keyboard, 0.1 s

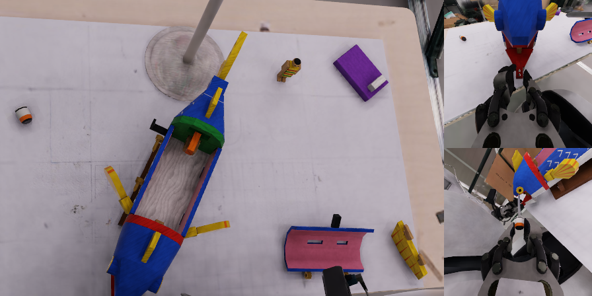R 246 733 -33, -96 16 22, 27 69 67, 18. L 59 807 -20, 36 23 90, 93 0 -38, 14. Camera 852, 26 92 28, 96 -27 0

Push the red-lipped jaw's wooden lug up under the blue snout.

R> x18 L> d1 r1 x14
